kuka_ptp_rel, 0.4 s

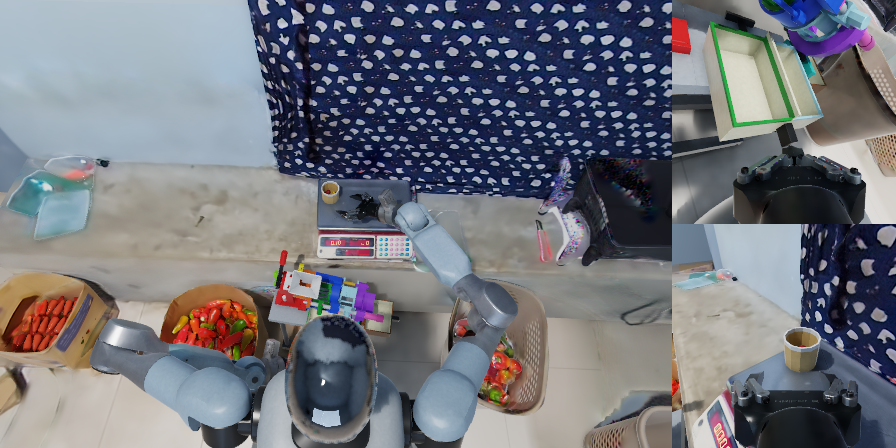R joints 6 58 -39 65 53 -23 -27, 719 -7 151, 48 71 -51, 82 -57 -1, 79. L joints 1 -28 98 -120 -89 -14 -12, 224 45 -58, 31 -68 -67, -41 -73 55, 0. Camera -88 -12 1334, 52 2 -85, 4 -100 0

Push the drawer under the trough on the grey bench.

R: GRIP(79.9)
L: PTP_REL {A1 -0.81, A2 -0.51, A3 -0.76, A4 0.71, A5 -1.43, A6 1.02, A7 0.57}
